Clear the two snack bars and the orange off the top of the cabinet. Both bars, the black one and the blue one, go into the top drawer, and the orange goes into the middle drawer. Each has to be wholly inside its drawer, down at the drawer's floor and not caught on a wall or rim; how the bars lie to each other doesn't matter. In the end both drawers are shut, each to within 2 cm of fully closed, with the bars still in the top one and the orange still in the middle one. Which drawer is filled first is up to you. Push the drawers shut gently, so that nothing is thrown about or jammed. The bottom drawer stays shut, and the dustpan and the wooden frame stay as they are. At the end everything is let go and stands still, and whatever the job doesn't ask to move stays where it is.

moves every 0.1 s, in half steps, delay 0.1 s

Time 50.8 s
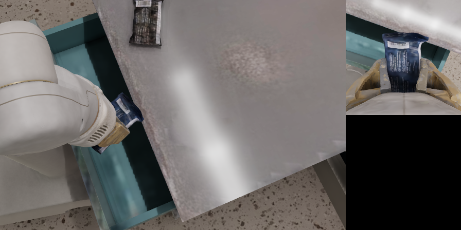C573 R470645286519597516435500576050e364575265

R459534501498524500490
R464556506498512500490
R475546504498506502490
R487550506
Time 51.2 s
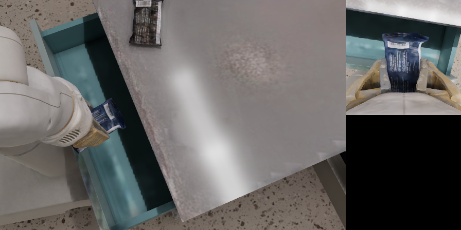C573 R463652287521597513448500585050e355576273

R496564509
R494572509
R496572513
R499572514
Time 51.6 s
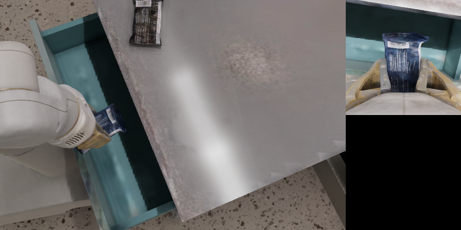C573 R462664289522597512448501586050e356576273

R499572514
R507570518
R514568523
R516568525
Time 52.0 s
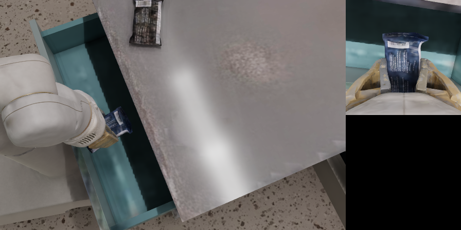C573 R464678292522597512449501586050e364575270

R514570525
R514570525
R514570525
R509572518
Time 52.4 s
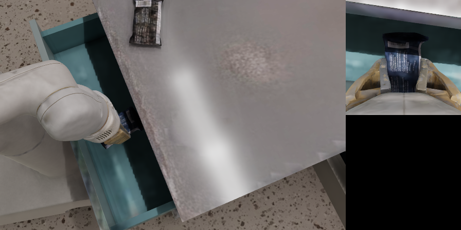C573 R468692297522597511449502586050e379573262

R504574511
R503570509
R499546506
R497538504
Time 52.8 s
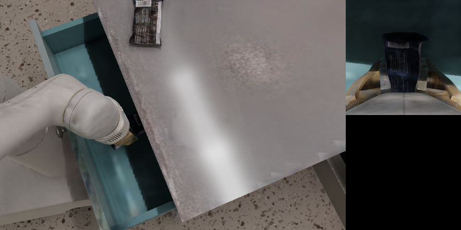C573 R470704299522597512449501586050e395574255

R500538502
R497536504
R497530504
R498524502
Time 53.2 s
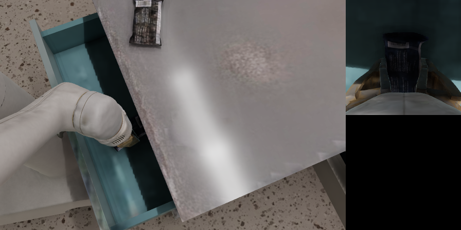C573 R471711300521597512449501586050e405576252

R498520502
R500516500
R498514500
R498512500
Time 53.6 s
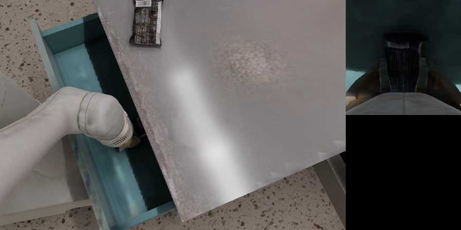C573 R471715300521597512448501586050e411577250

R498512500
R498512502
R498512500
R498508500
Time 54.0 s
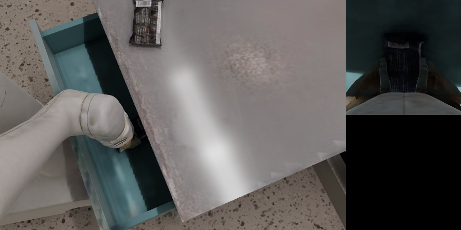C573 R471716300521597512448501586050e413577250

R498504500
hold
hold
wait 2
R500500500500500500526
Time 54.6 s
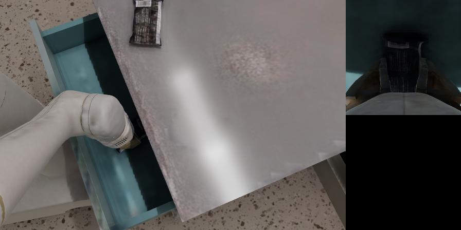C573 R471717300521597512448501585050e414577250

R500498500500500500526
R498484500500500500521
R498470500
R495434495
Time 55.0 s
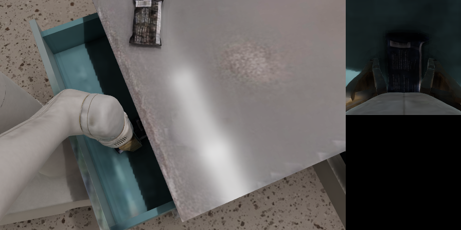C573 R470716300520597512448500585074e413577250

R487404492
R488388488501504496500
R488386488501504496500
R494386487499496496500
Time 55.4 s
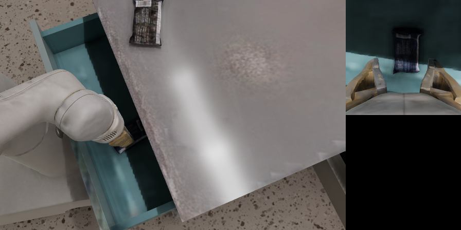C573 R466697299519597513447499585074e386574259

R498388487499486496500
R504388489501480496505
R508388489501474496505
R508388491501472496505
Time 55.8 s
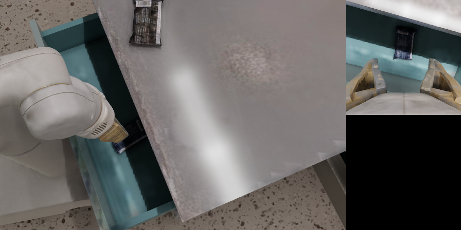C573 R465675296518597515436500577077e368574266

R508390491500472498500
R513396506500468498505
R516404521502466498500
R521434540502466498506
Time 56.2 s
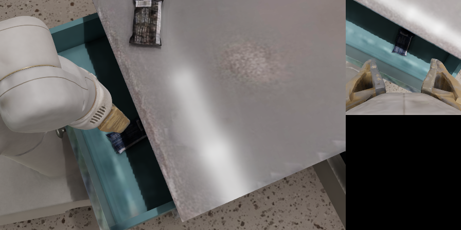C573 R467653296515597518420501560082e366575264

R525460555502466498505
R516480544500476500500
R516492548500480502505
R520498560500478502500
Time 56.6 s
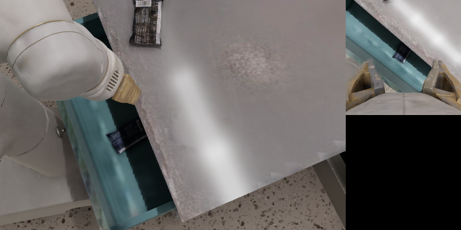C573 R471645305511597521410501543088e375574259

R522502571502474500500
R522502571502474500500
R522502571502474500500
R522504571502474502500
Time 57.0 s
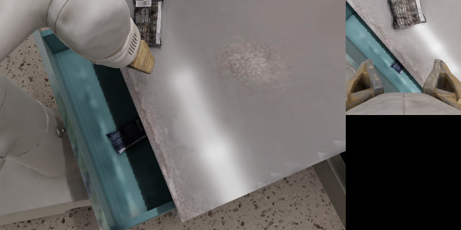C573 R476645318508597523404501527091e390574254

R513502543500484502500
R512504545500484502508
R518504558500478500508
R518506566502476502500
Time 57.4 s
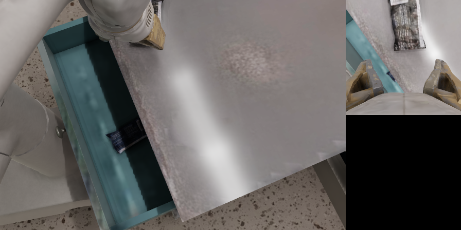C573 R480645329504597523401501514096e405574252

R511504541502486502500
R508508532502492502500
R510510532
R508512532
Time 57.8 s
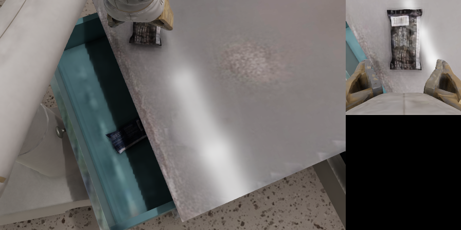C573 R483647338501597524400500505098e418576251

R505508527
R504506521500498500500
R505504519
R503502515
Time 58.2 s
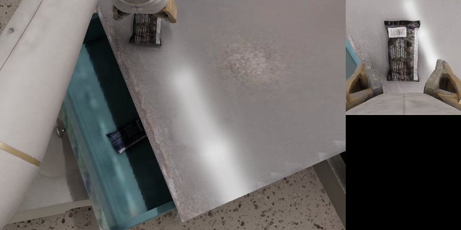C573 R484648342501597524400500504098e424577252

R502502513
R502502511500498500500
R502502511
R502502511
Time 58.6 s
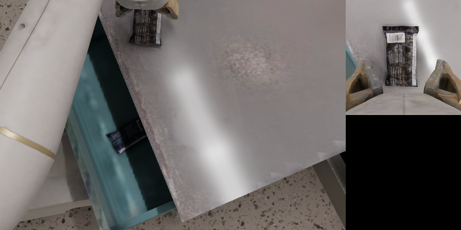C573 R485649345501597524400500503098e427577253

R503502509
R501500506
hold
hold
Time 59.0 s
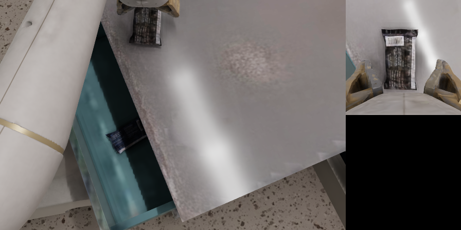C573 R485650346501597524400500503098e429577253

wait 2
R498522500
R496546499502498500500
R498546498
R500532498
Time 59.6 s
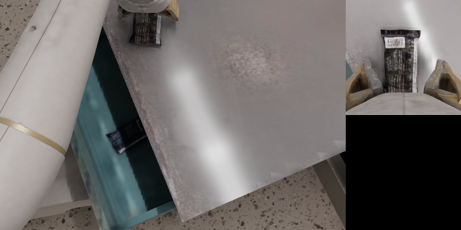C573 R485655346501597525400500502098e430578253

R500516500500500500460
R498506498500500500460
R500500498500500500460
R500500498500500500460
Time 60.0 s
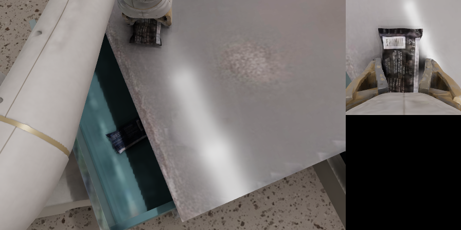C573 R485658346501597525400500502066e430578253

R498502498500500500460
R498502500500500500460
R498502498498500500460
R498502498498500500460
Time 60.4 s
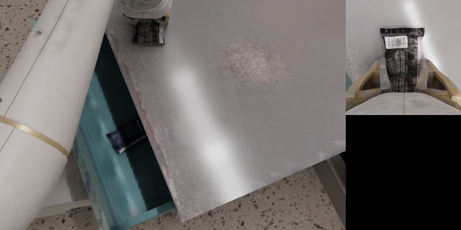C573 R485658346501597525400500502050e430578253

R498484500
R500468500
R504442503
R502428502
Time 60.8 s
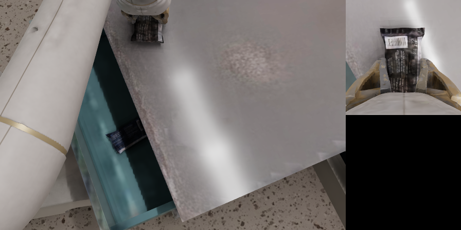C573 R485654346500597524400500502050e430578253

R501452504
R501482504
R502494502
R502496502
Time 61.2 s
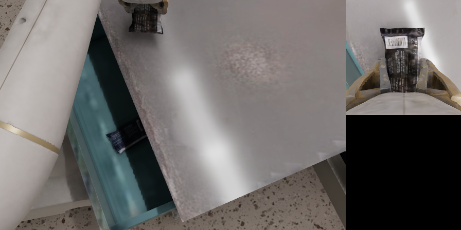C573 R485647346501597524400500502050e428577253

hold
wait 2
R495498471502514500490
R488496443502526500490
R489496437498526500490
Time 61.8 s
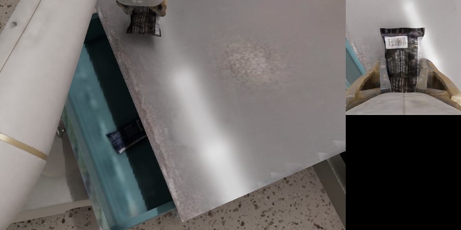C573 R484646343502597525400500508050e423576253

R489496439498526498490
R486498432500530498490
R487496437500526500490
R487496439498526500490
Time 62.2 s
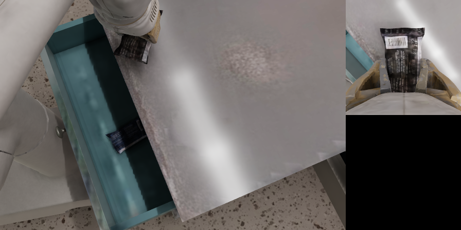C573 R481646331506597524403500525050e407575251

R486498432498530500490
R487498439500526500490
R487496439500526498490
R486496432500530500490
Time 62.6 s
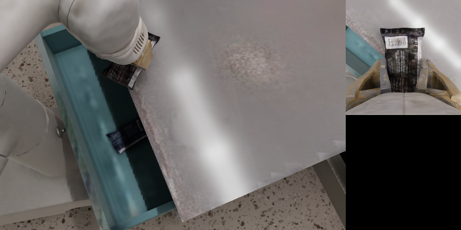C573 R478645317511597522411500545050e390574253

R487496439498528500490
R487498439498526500490
R484498434500530500490
R486498441500526500490
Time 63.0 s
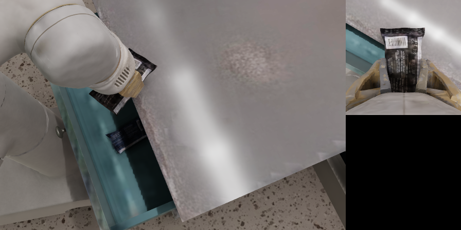C573 R476645306514597520419500559050e379574257

R486498441500526500490
R484498432500530500490
R485498438500526500490
R484498440500526500490
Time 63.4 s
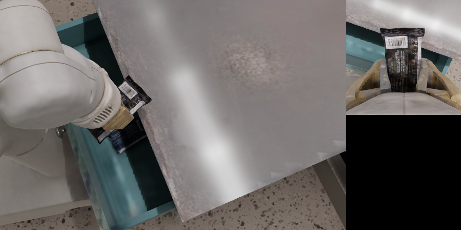C573 R473644291519597516435500576050e368575262

R484500434500530500490
R486500443500526500490
R487516447500526500490
R486532441500530500490
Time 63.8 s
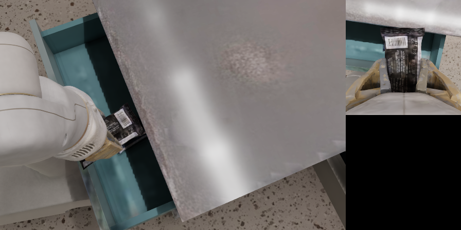C573 R470644279522597513450500587050e361575265

R489524459500520502490
R495538483500506502490
R499562492
R497576491
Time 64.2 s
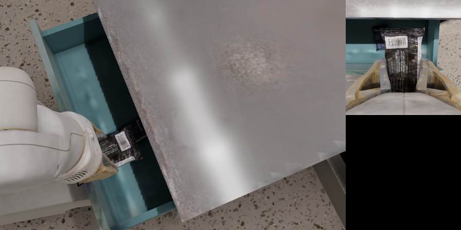C573 R469650273523597510460500592050e359575267

R499550496
R498548498
R502564500
R502576500
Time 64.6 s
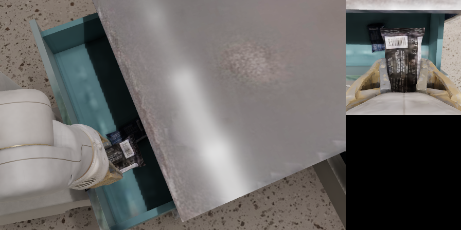C573 R469663272523597510460500592050e362575266

R500552502
R507550505
R517562509
R518572511
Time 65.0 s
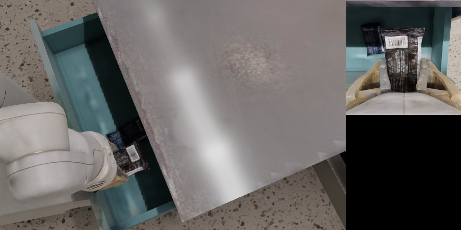C573 R471675272523597510461500592050e367574264

R511548508
R513548508
R523560510
R524572514
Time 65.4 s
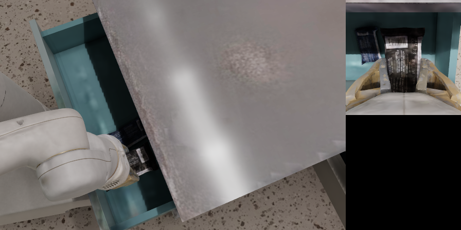C573 R475686274523597510461500592050e377574258

R514550513
R506552509
R507564505
R505572507
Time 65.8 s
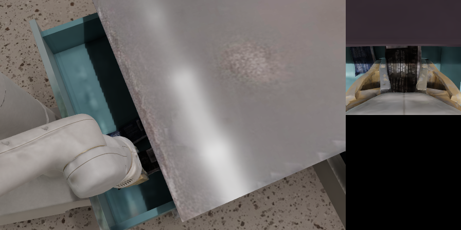C573 R479697276523597510461500592050e389574252

R503552507
R499544506
R500542502
R500540502
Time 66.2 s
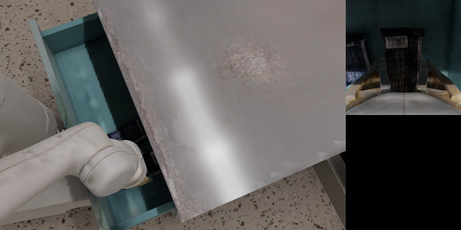C573 R480707277523597510461500592050e400576248

R500532502
R498526502
R498522502
R498518502
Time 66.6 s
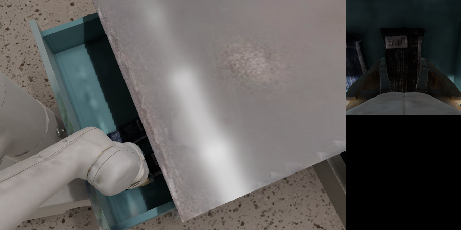C573 R481713277523597510460500592050e406577246

R498514500
R498512500
R498512500
R498514500
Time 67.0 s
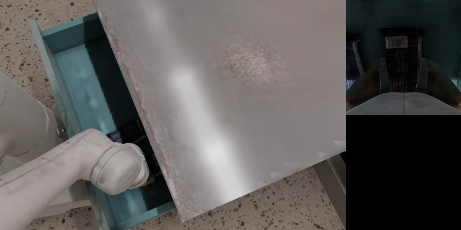C573 R481715277523597510460500592050e409577245

R498514500
R498508500
R498504500
hold
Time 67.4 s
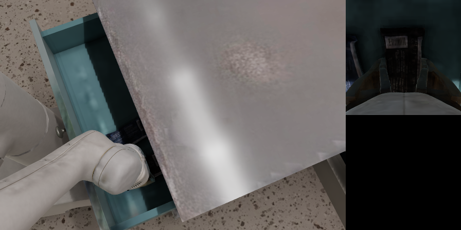C573 R481717277523597510460500592050e411578245

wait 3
R498500500500502500525
R498498500500502500525
R500484500498500500520
R498472500
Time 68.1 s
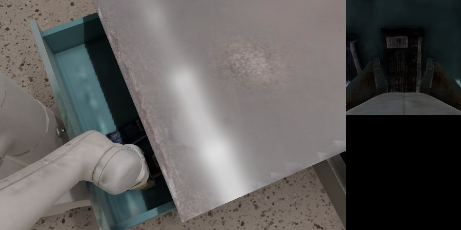C573 R480717277522597510461500592072e409577246

R489436496
R478406488
R477390484504502499479
R474390485510502500479
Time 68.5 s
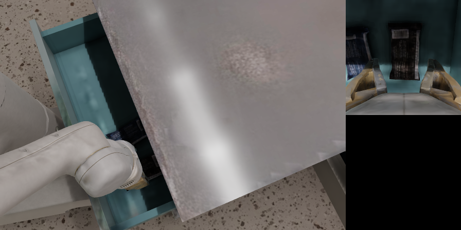C573 R476703276520597511459499591069e394575250

R463398479514504503464
R454406475517504505474
R447444470517504505474
R441480469517504505486
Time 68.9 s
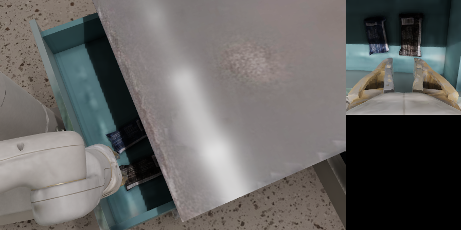C573 R469686273517597520459488590030e375574259

R434496470517504509493
R434498470517504509490
R434502470517502509490
R432504469517502509500
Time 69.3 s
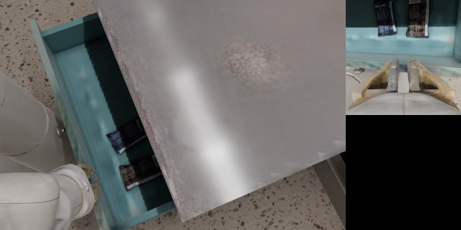C573 R454683267511593534461473588008e367574263

R447530476513502506494
R460554483509504506495
R468556488507502505500
R490558498
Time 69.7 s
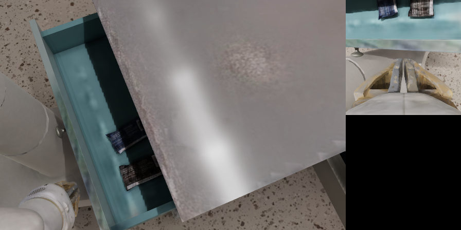C573 R444690262508591541462464585000e367574262

R509566506
R508548510
R516522513
R534508516
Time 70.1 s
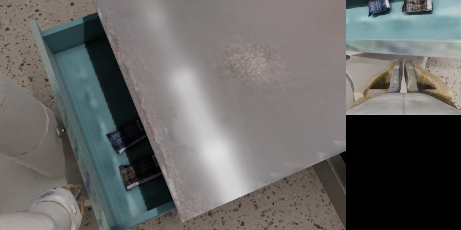C573 R445700263507590542463463585000e374574256

R547504521502500498500
R558500525503502492500
R568498531504504489500
R568496531506504489500
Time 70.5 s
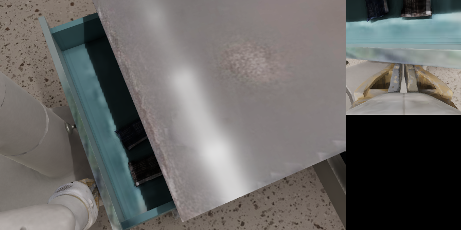C573 R454701267510590543464463585000e381575251

R568496531506504489500
R570498531506504487500
R570496531506504487500
R564496530506506487500
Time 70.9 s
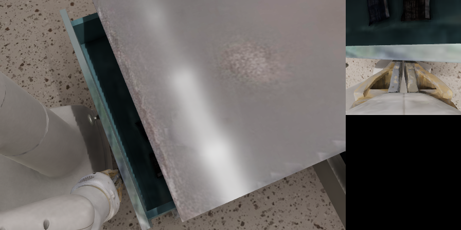C573 R468701272519587546463463585000e387576248

R541498520503504492500
R534498516503502496500
R534500516501502496500
R536498517
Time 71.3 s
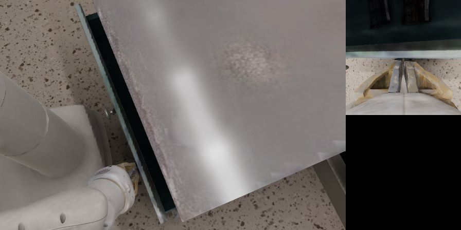C573 R476701276524585547464462585000e392577245

R528496513
R523496510
R521498508
R521498510
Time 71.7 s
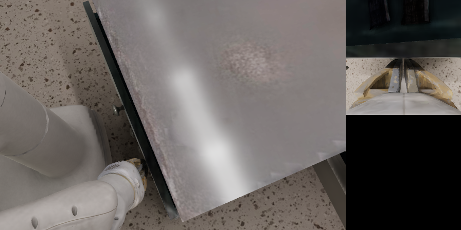C573 R481701278525585547464463586000e396577244

R519496508
R515496507
R513498506
R515498507
